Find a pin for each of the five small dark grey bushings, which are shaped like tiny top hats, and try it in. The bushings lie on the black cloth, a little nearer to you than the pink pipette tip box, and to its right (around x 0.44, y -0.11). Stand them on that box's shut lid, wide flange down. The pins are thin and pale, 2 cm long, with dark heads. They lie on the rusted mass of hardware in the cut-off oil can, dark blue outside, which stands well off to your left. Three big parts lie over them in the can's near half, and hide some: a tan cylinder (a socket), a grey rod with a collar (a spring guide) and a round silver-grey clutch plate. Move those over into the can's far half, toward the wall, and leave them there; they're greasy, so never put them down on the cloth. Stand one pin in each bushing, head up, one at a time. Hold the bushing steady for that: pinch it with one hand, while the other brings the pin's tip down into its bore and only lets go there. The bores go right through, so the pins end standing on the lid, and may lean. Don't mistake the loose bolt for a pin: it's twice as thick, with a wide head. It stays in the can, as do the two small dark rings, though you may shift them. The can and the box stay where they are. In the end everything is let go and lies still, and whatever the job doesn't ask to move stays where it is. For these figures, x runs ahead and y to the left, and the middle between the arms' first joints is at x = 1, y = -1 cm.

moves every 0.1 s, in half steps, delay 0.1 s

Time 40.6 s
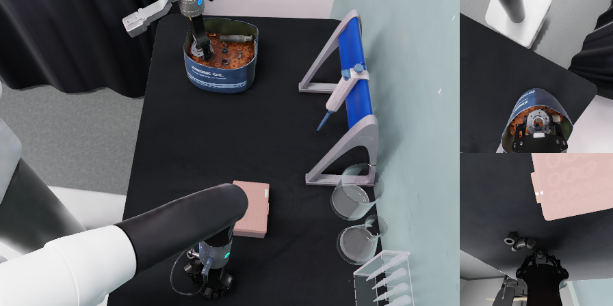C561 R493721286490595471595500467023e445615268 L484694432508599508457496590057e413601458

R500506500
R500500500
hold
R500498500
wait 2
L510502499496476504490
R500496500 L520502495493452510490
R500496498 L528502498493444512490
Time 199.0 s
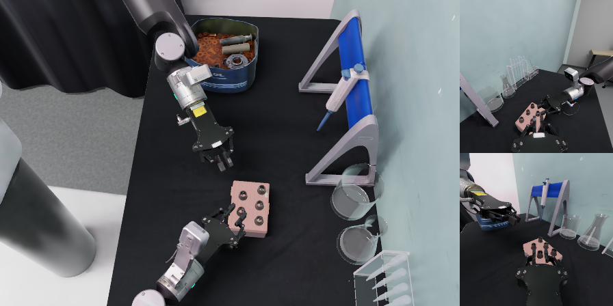C561 R508699323561513578579501439024e420640233 L501682339546540421413500450010e431615446

R450442434473500520500 L500502504
R469458456481500511500 L502502504
R491478483
hold
hold
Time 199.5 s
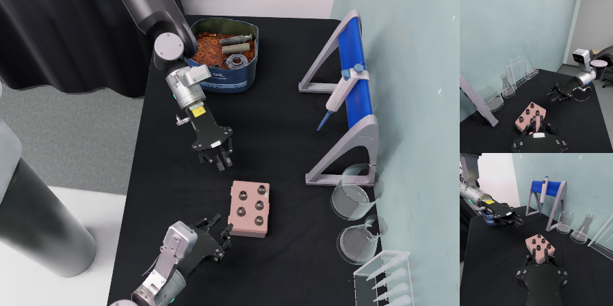C561 R501690314559528576579500438024e413626220 L501682339546540421413500450010e431615446

hold
hold
hold
hold
hold
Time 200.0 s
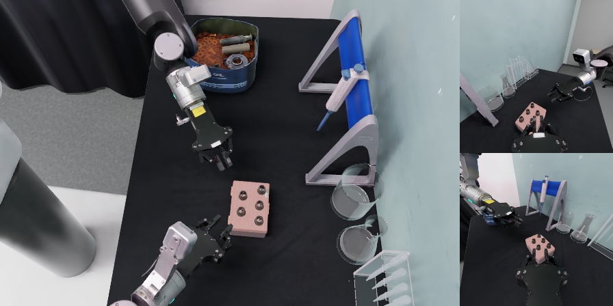C561 R501690314559529576579500439024e413626220 L501682339546541421413500450010e431615446

hold
hold
hold
hold
hold
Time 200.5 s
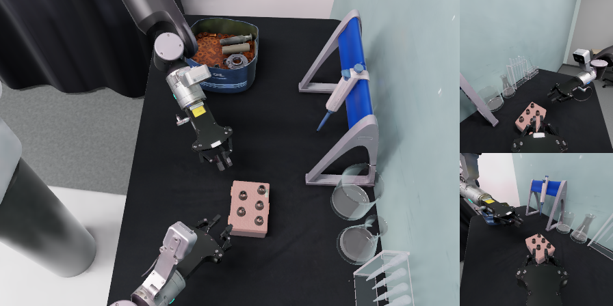C561 R501690314559529576579500439024e413626220 L501682339546541421413500450010e431615446

hold
hold
